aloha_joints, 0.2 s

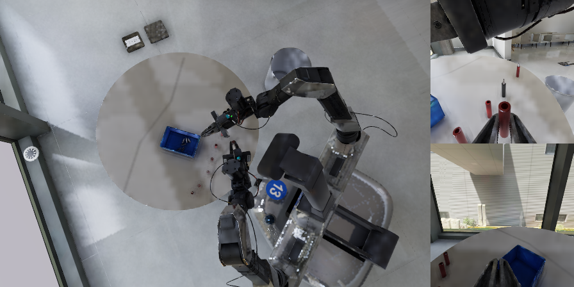R joints 36 103 -73 -30 17 -27, 453 3 589, 51 81 -30, 85 -53 1, 3. L joints -54 104 -50 -44 11 21, 345 -33 521, 55 -67 -50, -77 -64 1, 11. Camera 313 165 1508, 9 -16 -98, -86 -51 0
[-0.941, 1.815, -0.879, -0.770, 0.195, 0.367, 0.11, 0.635, 1.793, -1.276, -0.516, 0.303, -0.468, 0.03]

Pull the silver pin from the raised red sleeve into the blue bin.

[-0.945, 1.815, -0.893, -0.754, 0.203, 0.366, 0.00, 0.675, 1.895, -1.424, -0.450, 0.172, -0.439, 0.00]
